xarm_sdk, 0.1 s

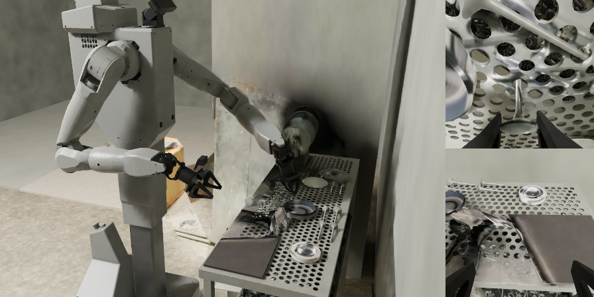R 438 -253 172, 92 -2 -39, -2 -100 0, 89. L 681 95 49, 24 19 -95, -64 77 -1, 32. Base. Head 0 52. Camera 891 -1571 849, -29 90 -34, 95 30 0
right.set_servo_cartesian([438.3, -253.3, 172.3, -179.9, -66.9, -1.3])
right.set_gripper_position(842)
left.set_servo_cartesian([680.9, 94.7, 48.7, -179.6, 17.7, -140.1])
left.set_gripper_position(301)
base.move(0.0, 0.0, 0.0)
head.move(0.0, 52.0)

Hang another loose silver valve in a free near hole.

left.set_servo_cartesian([678.9, 93.6, 42.5, -179.8, 16.4, -140.1])
left.set_gripper_position(254)
base.move(-0.1, 0.2, 0.0)
